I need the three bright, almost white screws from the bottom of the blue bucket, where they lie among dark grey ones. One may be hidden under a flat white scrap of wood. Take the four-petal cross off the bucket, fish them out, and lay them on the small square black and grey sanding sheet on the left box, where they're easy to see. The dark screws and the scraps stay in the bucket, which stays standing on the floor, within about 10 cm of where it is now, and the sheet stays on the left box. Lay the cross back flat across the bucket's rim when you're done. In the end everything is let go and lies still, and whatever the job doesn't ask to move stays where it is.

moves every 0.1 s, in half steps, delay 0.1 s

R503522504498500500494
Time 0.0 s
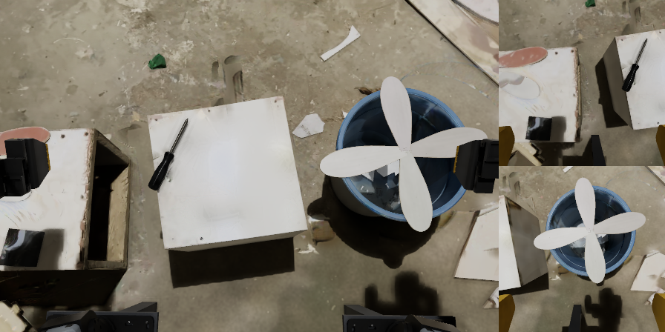C577 R580625283498589546600503498093 L418625283497589545600503501093

R505544507494498497494
R510580513490496497500
R514598520491494493500
R519622526491494491500
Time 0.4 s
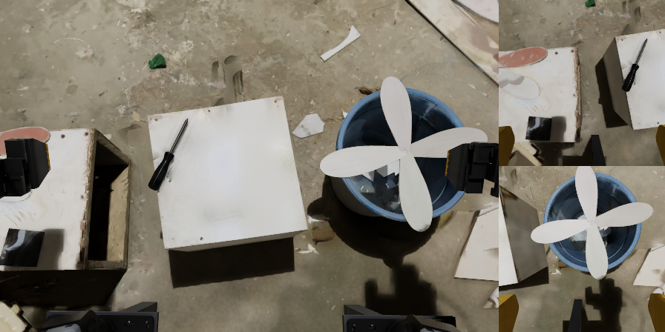C577 R580636283497592539600504498088 L418625283497589545600503501093

R524634535492492487500
R529642542492492487500
R532648548492490485500
R532654550490490487500
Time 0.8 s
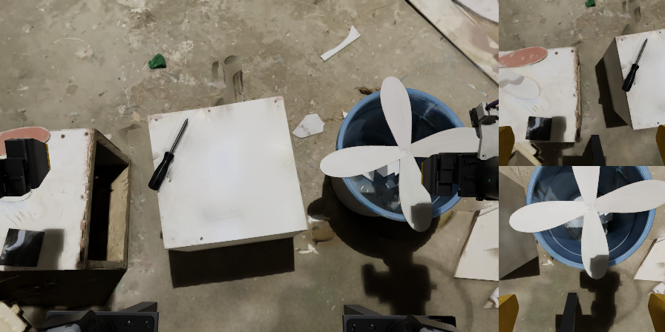C577 R582660285498596528600502501088 L418625283497589545600503501093

R532654548489488489500
R529644544485490490500
R526636537483490492500
R521620529482492496500
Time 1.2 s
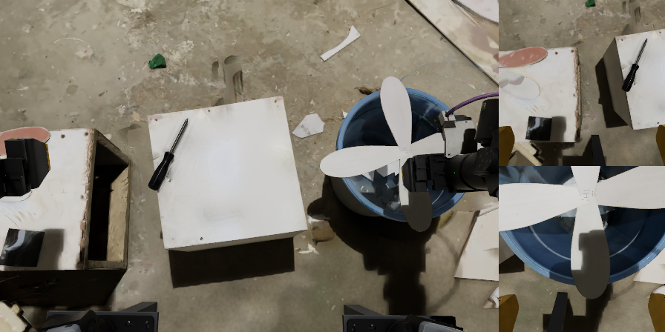C577 R585686290499599516600500506088 L418625283497589545600503501093

R516610518480494498500
R511590507480496500500
R509574505480496500500
R509548507486498500500
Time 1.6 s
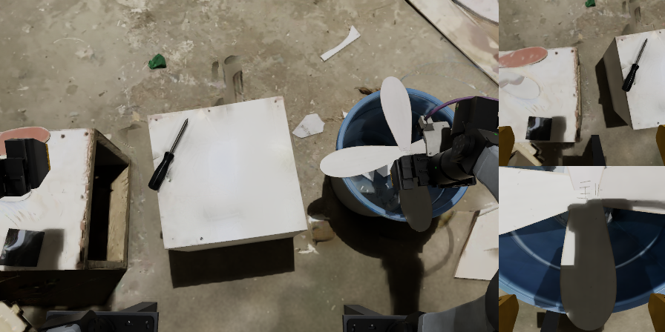C577 R586704291498600504600502508088 L418625283497589545600503501093

R509530511490498499500
R507512509
R507504505
R506500503
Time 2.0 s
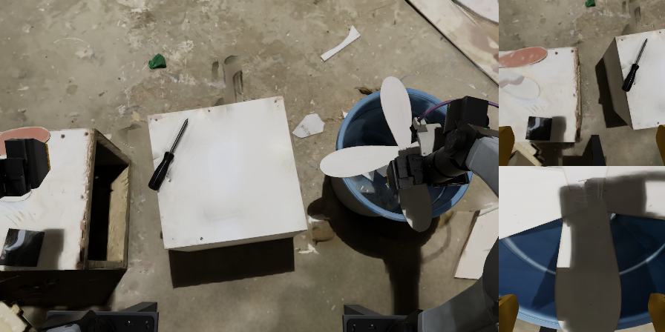C577 R586709292497600500600503508088 L418625283497589545600503501093

R506500501
R504500500
R506500501
hold
R501500494
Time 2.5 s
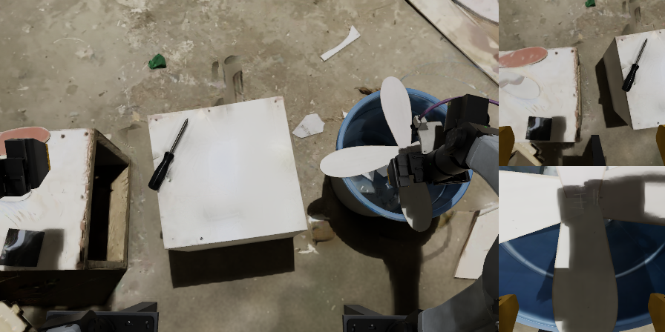C577 R587709294498600501600502509088 L418625283497589545600503501093

R499500490
R497500488
R499500492
R499500494
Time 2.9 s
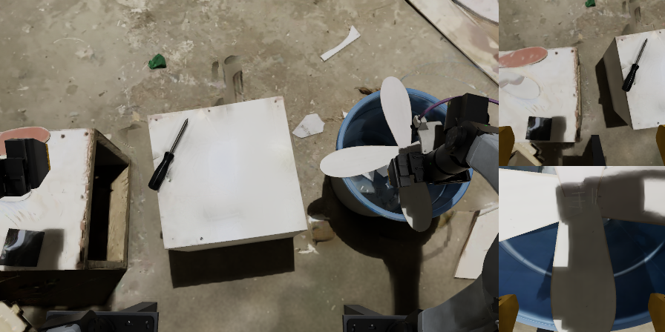C577 R587709293498600499600502509088 L418625283497589545600503501093

hold
hold
hold
hold
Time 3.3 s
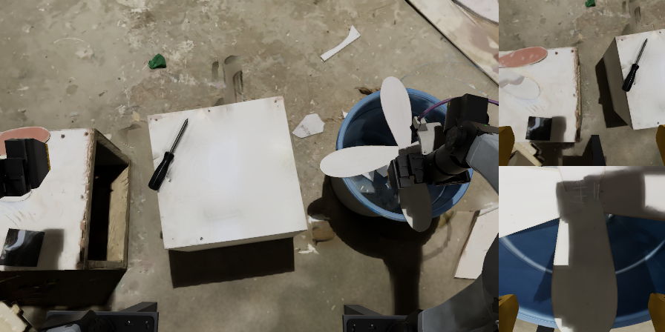C577 R587709292498600498600502509088 L418625283497589545600503501093

R500516500
R500530500
R502544500
R502552502
R502548500
R502542498
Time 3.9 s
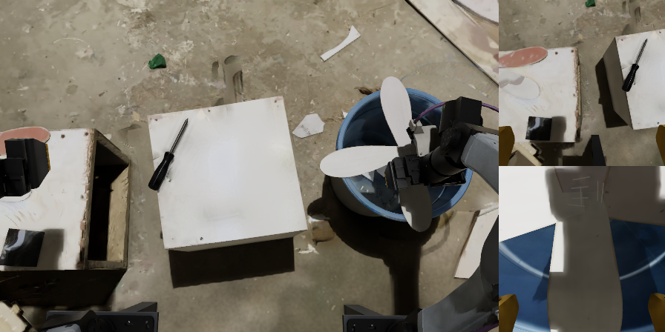C577 R587715292498600496600503509088 L418625283497589545600503501093

R502526500506502499500
R504516502506502499500
R502510500
R502510498
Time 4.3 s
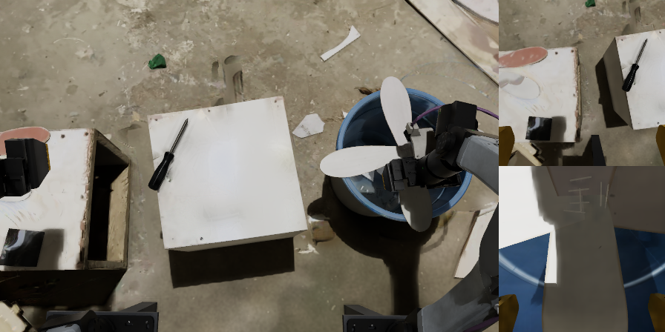C577 R587718292498600497600502509088 L418625283497589545600503501093

R500510496
R501510494
R500508496
R502504500
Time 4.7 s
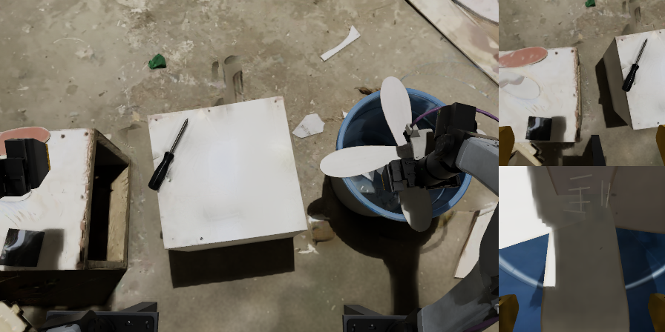C577 R587719292498600498600502509088 L418625283497589545600503501093

hold
hold
hold
hold
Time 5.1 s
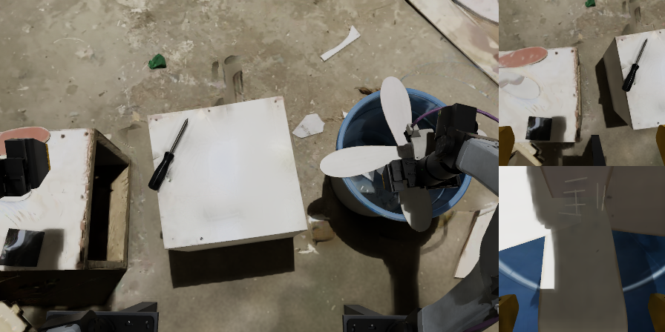C577 R587719292498600499600502509088 L418625283497589545600503501093

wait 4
R498500498500500500491
R498500498500500500491
R500500498500500500482
R500498502500500500482
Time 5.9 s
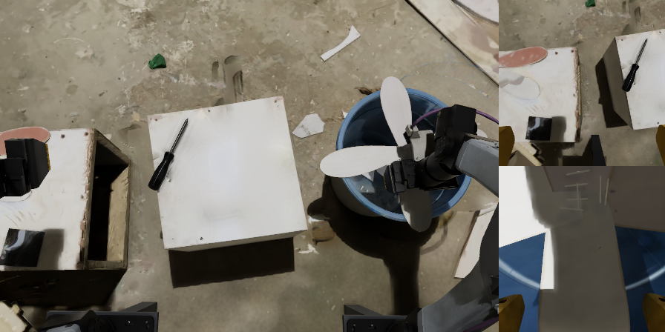C577 R587719292498600499600502509076 L418625283497589545600503501093

R500498502500500500482
R500498502500500500482
R500498502500500500482
R500498502500500500482
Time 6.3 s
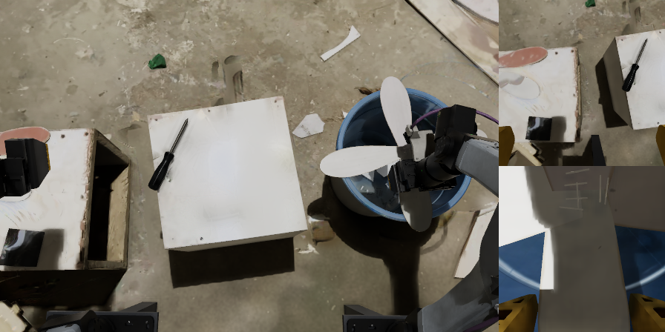C577 R587719292498600499600502509060 L418625283497589545600503501093

R500498502500500500491
R500498502500500500491
R500498502500500500491
hold
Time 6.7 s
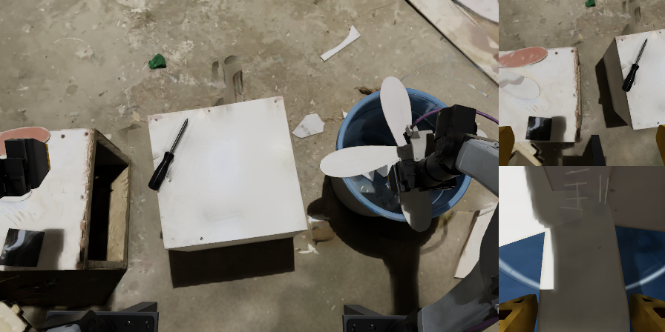C577 R587719292498600499600502509060 L418625283497589545600503501093

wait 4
R502476502
R500454502
R488416497
R479382491502502500490
R434386476502506500490
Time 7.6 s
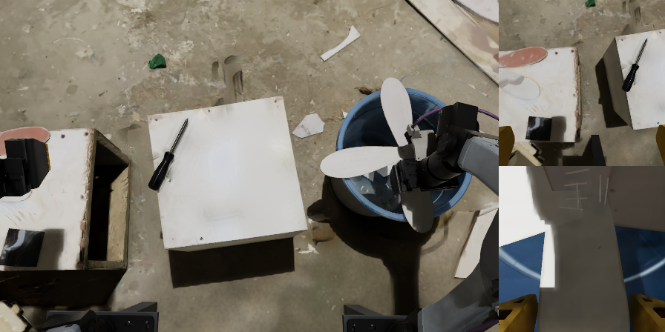C577 R587715290498600496600503508060 L418625283497589545600503501093

R390408459500508500490
R351450432494504499490
R338480406488506501490
R345492403490506499490
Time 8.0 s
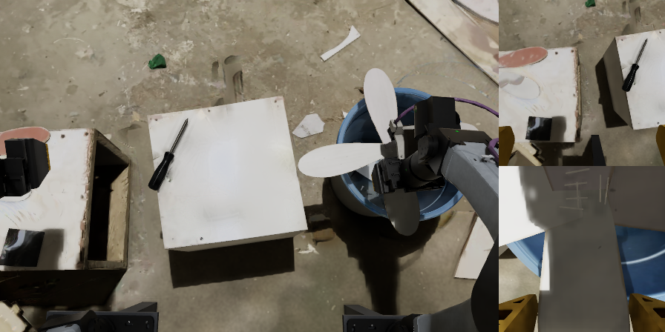C577 R570702286499600497599502511060 L418625283497589545600503501093

R349490413498506498490
R348488421504504498490
R348488423506504499490
R352490426506506501490
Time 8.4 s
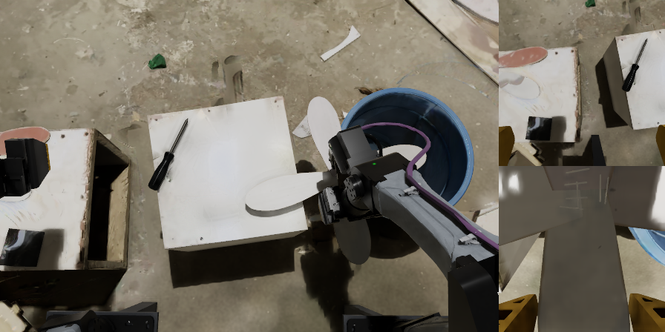C577 R543702272501600493598500518060 L418625283497589545600503501093

R356490426508508503490
R369492438507510505490
R371492450509512507490
R392510463507516507490
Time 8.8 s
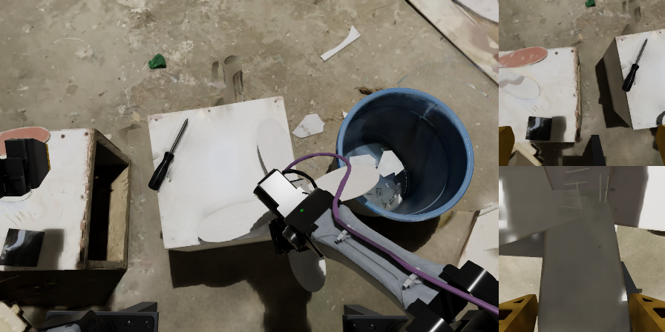C577 R520702259502600496597499523060 L418625283497589545600503501093

R409526469505516507490
R442540483505514507490
R460546497505512507490
R473536507505508509490
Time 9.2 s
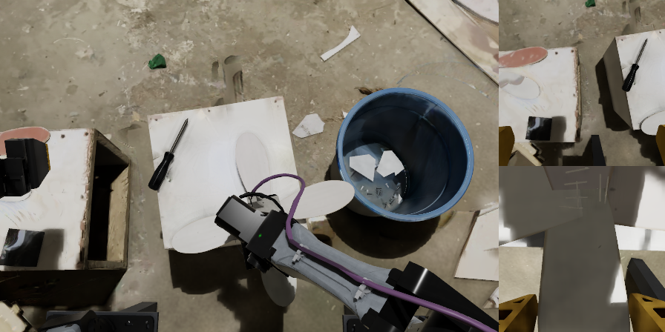C577 R509707253503600496598498519060 L418625283497589545600503501093

R481532506505506509490
R486520502503502506490
R492512499503502506490
R497510496
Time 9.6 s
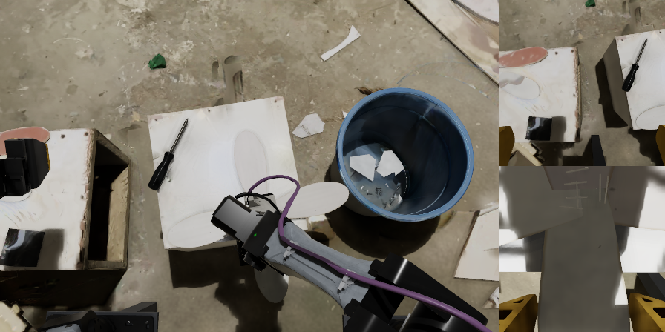C577 R506710255500600498599500516060 L418625283497589545600503501093

R499508494
R499508494
R501506494
R499504494
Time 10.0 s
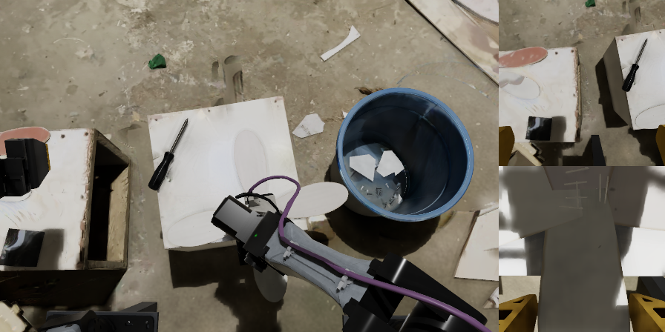C577 R506711255499600499599501515060 L418625283497589545600503501093

R501502494
R503500494
R502500496
R504500497
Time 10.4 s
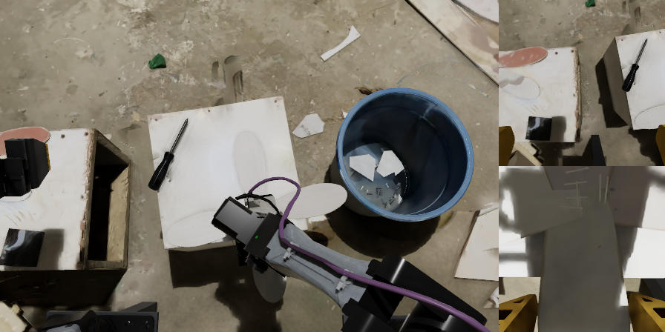C577 R506711255498600499599502515060 L418625283497589545600503501093

R502500496
R502500496
R504500497498498498523
R504500497498498498523
R502498498500498498515
hold
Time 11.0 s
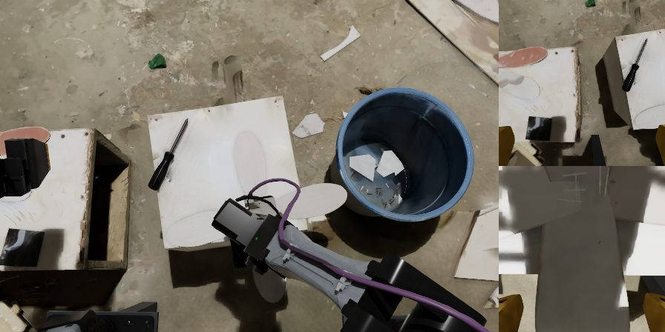C577 R506712254499600499599502515081 L418625283497589545600503501093

R502498502
R502496502
R502498502
R502498502
R500474504505500507500
R498450504508500513500
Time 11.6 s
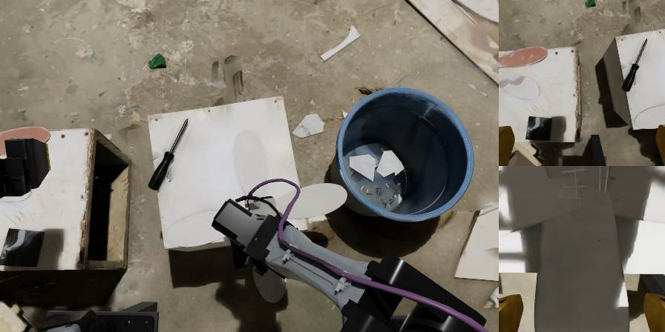C577 R506712254499600498599501515081 L418625283497589545600503501093

R508410513519502524500
R519380524526504535500
R564398554523512525500
R605432583517520510500
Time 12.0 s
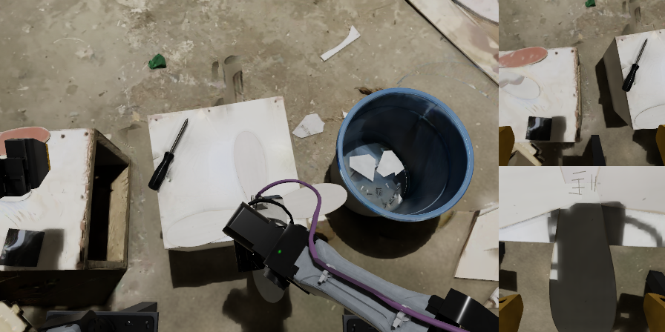C577 R508698255486599507598513515081 L418625283497589545600503501093

R637476599503524492500
R650498595496522483500
R648500592492518485500
R641498598492516487500
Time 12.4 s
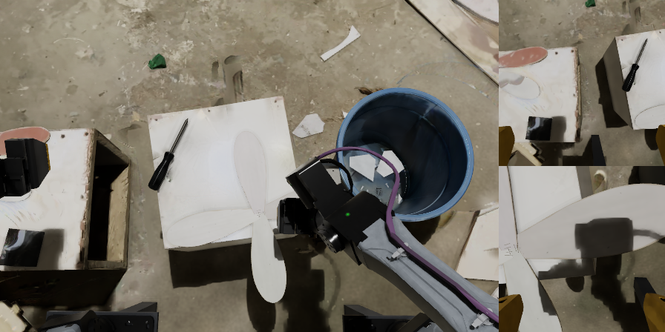C577 R529693271489599512599511496081 L418625283497589545600503501093

R636496605491512489500
R634494609493510491500
R636496607493506493500
R640498606495502495500
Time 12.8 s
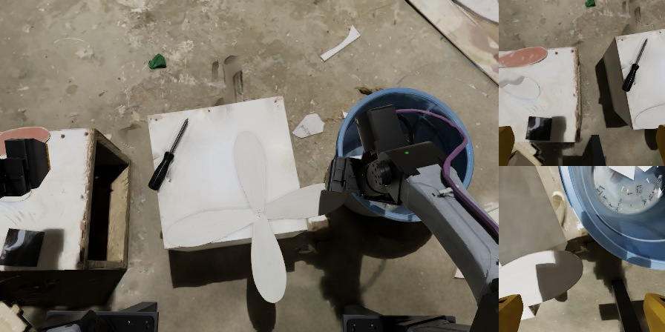C577 R553693287496600508598505480081 L418625283497589545600503501093

R639520601497496496500
R637540597497492496500
R613584580498490496500
R594618570502488496500
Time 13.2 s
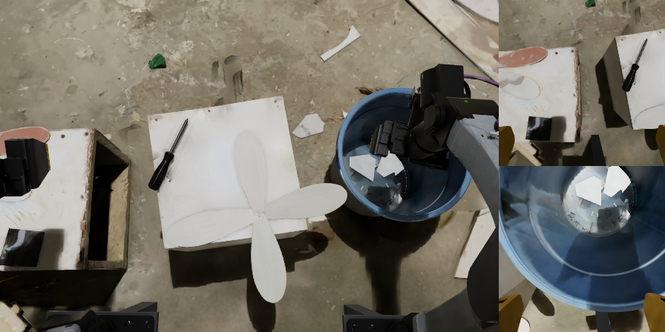C577 R575697303499600504597503475081 L418625283497589545600503501093

R560648552508488497500
R540664553516490498500
R524662549523492497500
R515662540523494497500
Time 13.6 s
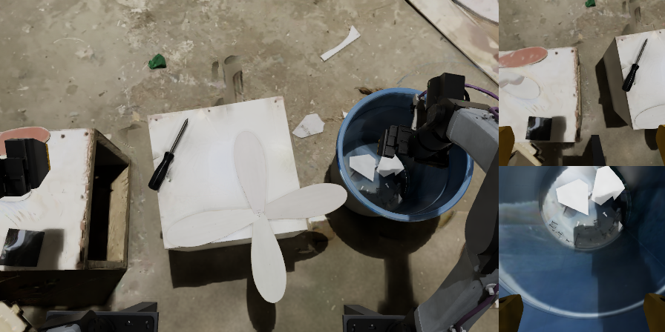C577 R584720307499600500598501479081 L418625283497589545600503501093

R514646536525496497500
R516628538525498495500
R514604536525500497500
R514588534525500497500
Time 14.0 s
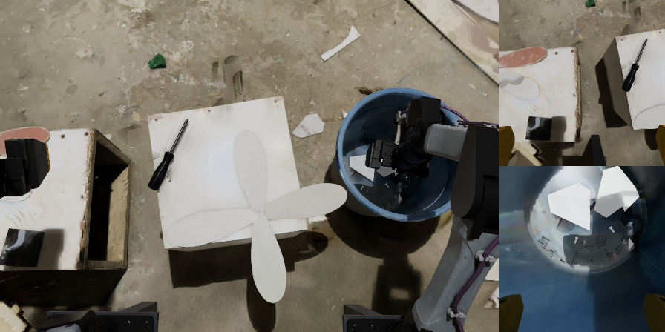C577 R584743307499600504598502481081 L418625283497589545600503501093

R513566530521500496500
R513550526518500498500
R512532520514500498500
R510522517510500499500
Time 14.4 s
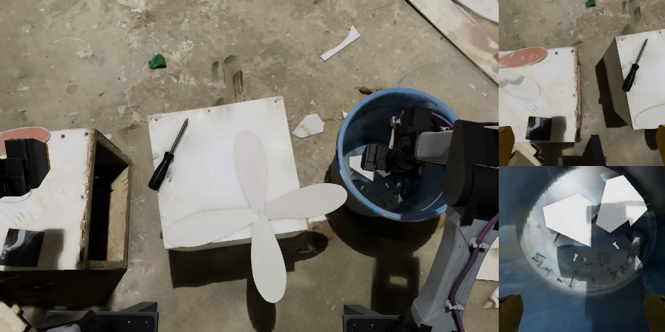C577 R584752309500600510598502481081 L418625283497589545600503501093

R511516511508500499500
R509516507506500499500
R509516507506500499500
R509516505
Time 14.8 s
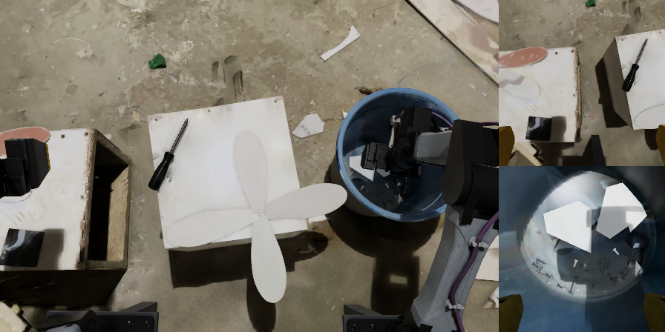C577 R584752310501599512598502481081 L418625283497589545600503501093

R508514503
R506508501
R504502502
hold
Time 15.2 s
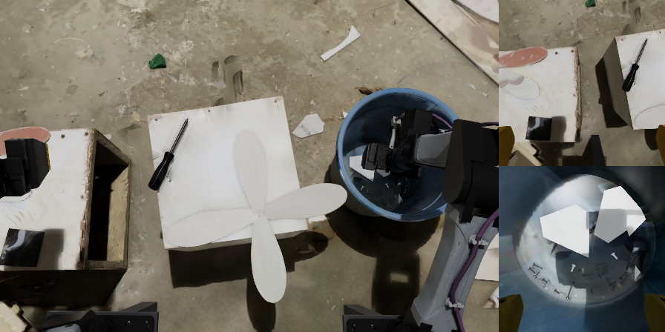C577 R585754311501599514598502481081 L418625283497589545600503501093

hold
R498502496
R498502496
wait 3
R497512494498486502491
R493522491496474503491
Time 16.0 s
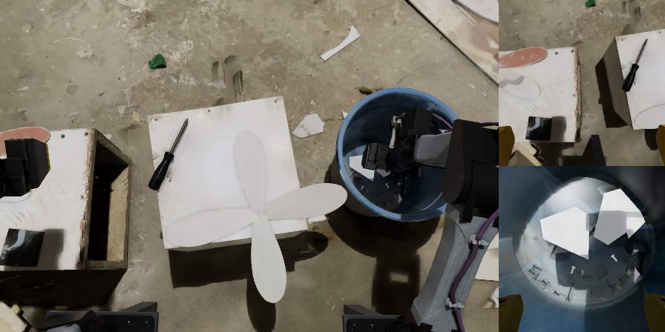C577 R585754311501599514598502481080 L418625283497589545600503501093

R490542485495448505482
R486554486497430508482
R479564493503408510482
R476568501508394513482
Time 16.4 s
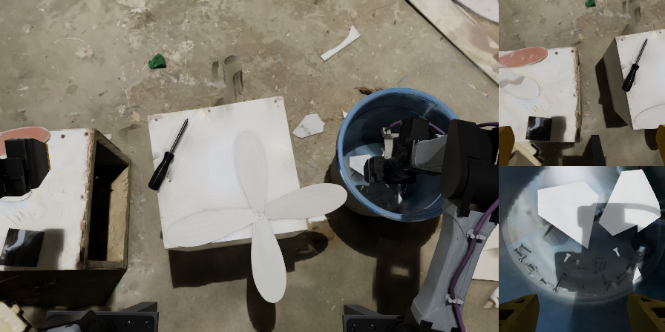C577 R585762304497600508600502504055 L418625283497589545600503501093

R475566509514388516482
R475562509518390516482
R476552511520400517484
R476546511522408517490
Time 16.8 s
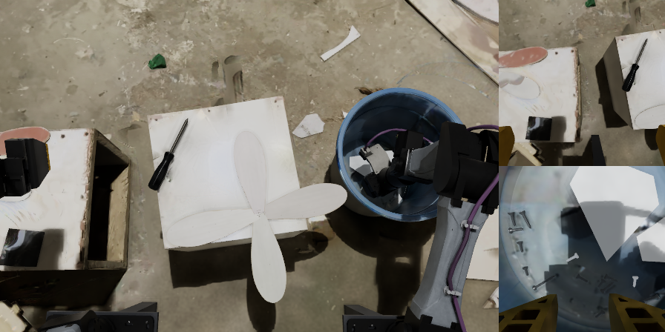C577 R584775300488599505585508551028 L418625283497589545600503501093

R478536515520424515500
R480528516520436515500
R482516518517450512500
R484510518515462512500
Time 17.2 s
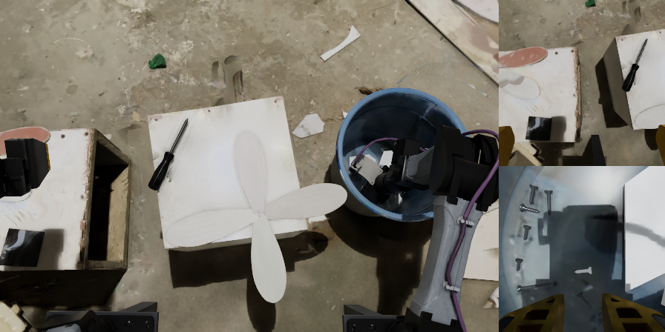C577 R583782298481598505561508579022 L418625283497589545600503501093

R488502519513476510500
R488498519509486509500
R490496517507492509500
R490496515505496509500
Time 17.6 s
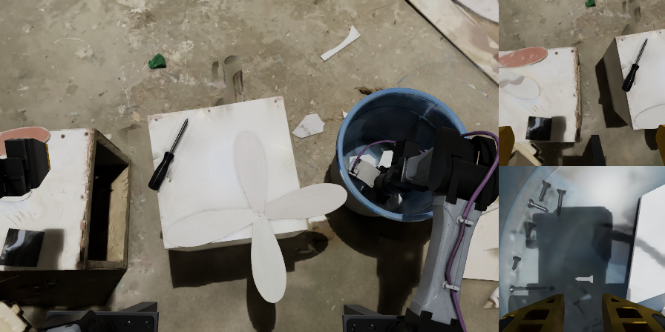C577 R583784299479598506551506586022 L418625283497589545600503501093

R490496515505498509500
R490494515505498509500
R492494513503498506500
R493496509
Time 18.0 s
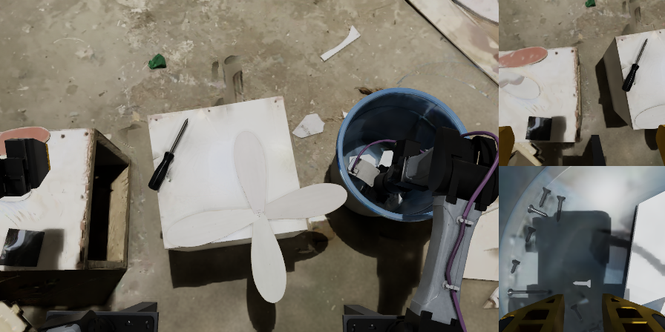C577 R582784300477597507550505587022 L418625283497589545600503501093

R496498503
hold
R497500494
R499500494
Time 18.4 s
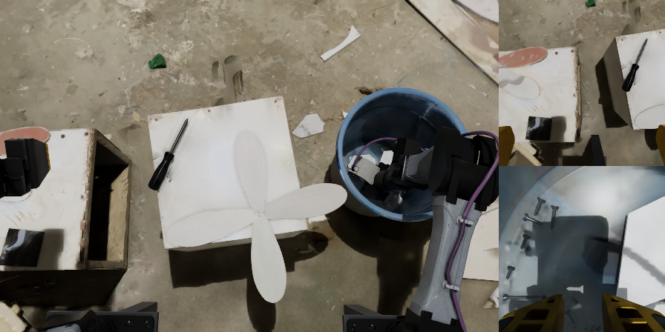C577 R582783302476597509549504587022 L418625283497589545600503501093

R499500494
R499500494
R499500494
R500500496
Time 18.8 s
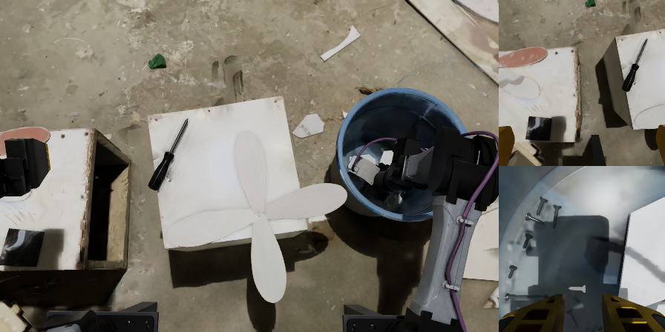C577 R582783301475597508549505587022 L418625283497589545600503501093

hold
hold
hold
hold
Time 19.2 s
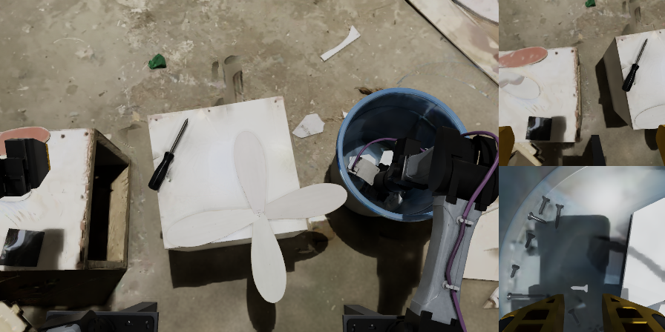C577 R581783301475597508549506587022 L418625283497589545600503501093

R498508498
R495516495
R495520493498500500500
R494520497
R500512504
R501504508
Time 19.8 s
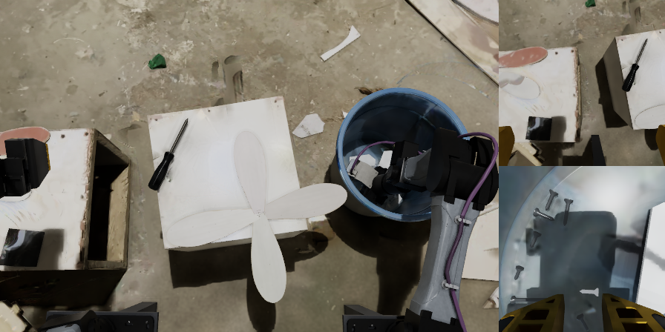C577 R581786299475597506549508587022 L418625283497589545600503501093

R501502508
R501502508
R501506508
R501510506
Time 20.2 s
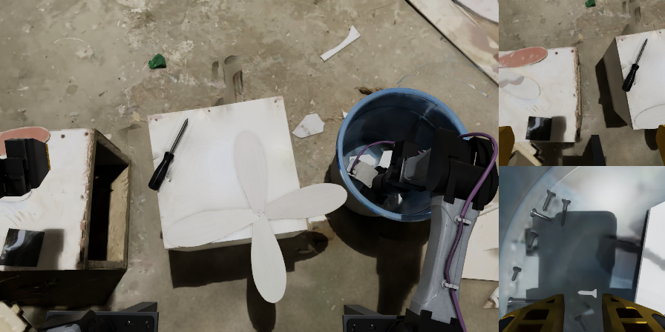C577 R581786300475597506549507587022 L418625283497589545600503501093

R500514502
R498514498
R500512500
R500508504
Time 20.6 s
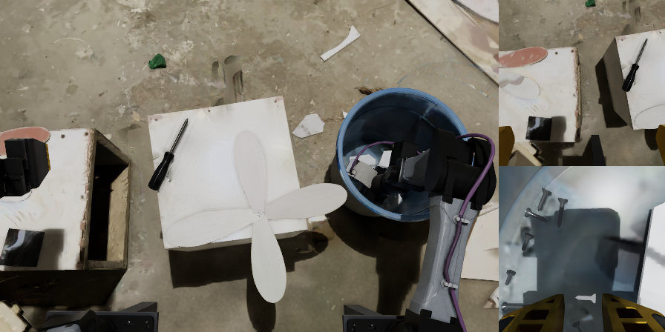C577 R581788299475597506549507587022 L418625283497589545600503501093

R501506506
R501506506
R502506504
R500506504
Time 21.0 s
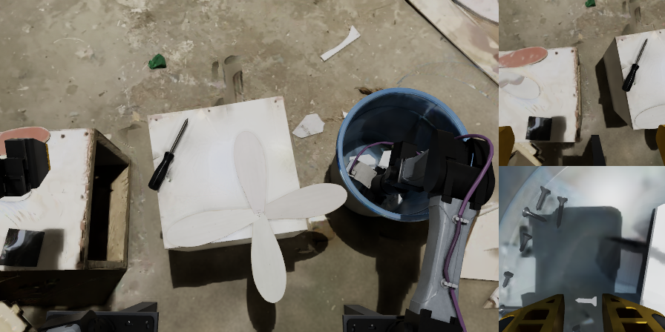C577 R581788299475597506549507587022 L418625283497589545600503501093

R500506504
R500506504
R500506504
R500506504
R500506504
R500506504
R500506504
R500506504
R500506504502500498495
R500506504502500498495
R500506502502500500490
R498506500500500500491
R496506498500500500493
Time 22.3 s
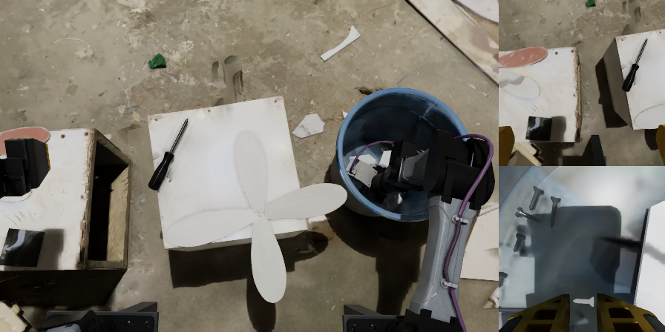C577 R582789300476597507549507587014 L418625283497589545600503501093

R496506498500500500493
R496506498500500500495
R496506498500500500495
R496506498500500500505
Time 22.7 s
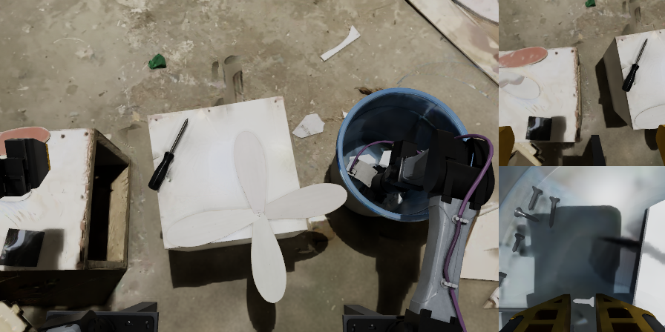C577 R582789300476597507549507587013 L418625283497589545600503501093

R496506498
R496506498
R496506498
R497506496
R497506496
R498484502
R499464508502500500500
R505426513
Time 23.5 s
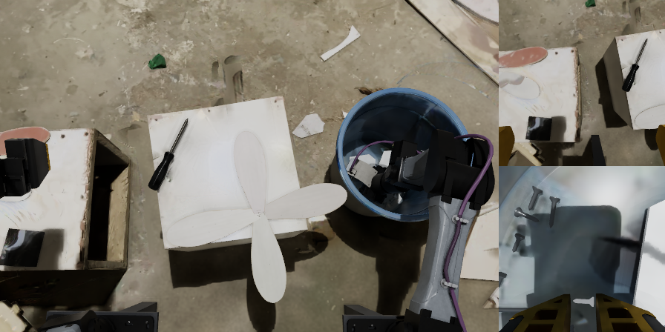C577 R582789300476597507549506587013 L418625283497589545600503501093

R508388519
R517360540504500500500
R525350559508500499500
R522368549506500499500
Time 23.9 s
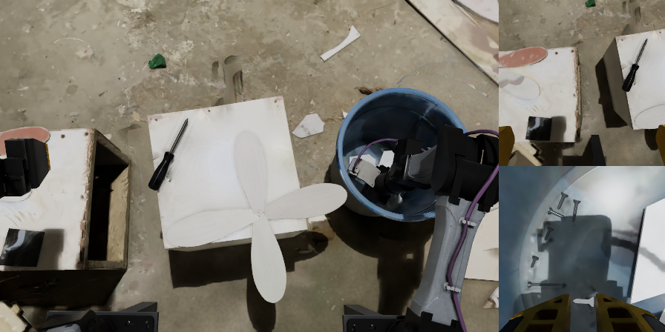C577 R582778300475597505549508587013 L418625283497589545600503501093

R514392520
R508420497
R507436489494500503500
R509448495
